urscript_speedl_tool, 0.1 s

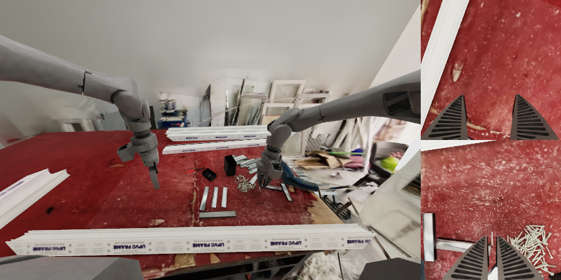R 286 542 446, 0 100 -1, -99 0 11, 14. L -262 443 402, 0 100 0, -41 0 91, 91. Base. Camera 595, 0 49 87, 100 0 0

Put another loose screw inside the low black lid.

speedl(in_tool([-0.008, -0.006, 0.073, 0.01, 0.00, -0.06]), a=5) # right
rq_move(220) # right
speedl(in_tool([0.000, 0.000, 0.000, 0.00, 0.00, 0.00]), a=5) # left
rq_move(59) # left
set_base([0.000, 0.000, 0.00])
